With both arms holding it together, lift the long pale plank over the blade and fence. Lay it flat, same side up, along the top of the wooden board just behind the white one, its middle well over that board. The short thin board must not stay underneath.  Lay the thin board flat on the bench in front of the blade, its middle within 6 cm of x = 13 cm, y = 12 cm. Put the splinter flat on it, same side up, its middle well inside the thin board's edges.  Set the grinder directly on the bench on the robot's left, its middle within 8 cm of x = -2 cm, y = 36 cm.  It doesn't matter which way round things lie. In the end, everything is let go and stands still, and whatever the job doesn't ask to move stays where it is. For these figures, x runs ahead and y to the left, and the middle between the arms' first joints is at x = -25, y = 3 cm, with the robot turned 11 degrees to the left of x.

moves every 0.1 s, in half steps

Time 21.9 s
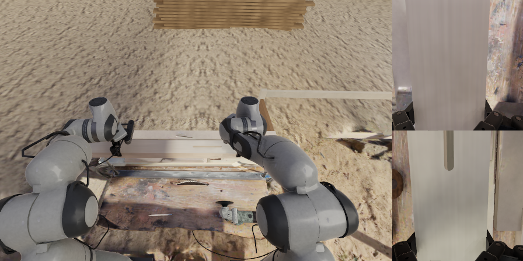C551 R553731401501600500501500600083e561627287 L401731401500600501499501400084e413626286

R477500563 L479496561
R477500565 L479496563
R479500563 L479496559
R477504565 L479500561
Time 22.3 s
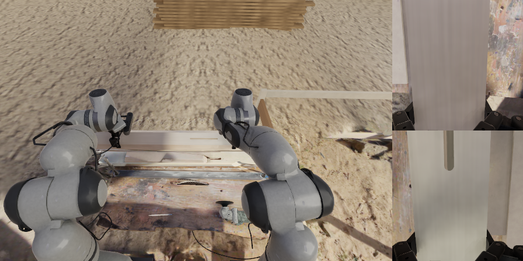C551 R549731413501600500501500600083e555633298 L397731414500600501499501400084e414630299

R477506565 L479504561
R479508563 L479504561
R479518561 L479514559
R479524561 L481520557
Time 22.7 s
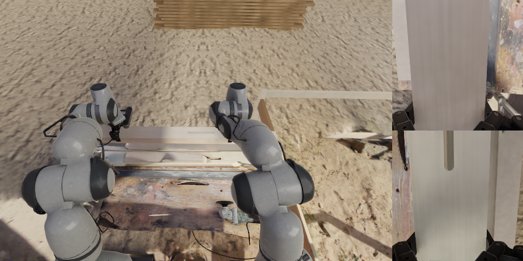C551 R545733426501600500501500600083e551640309 L393734427500600501499501400084e414637310

R481526559 L481522553
R482538551 L482534547
R484548543 L486542543
R486550539 L488544537
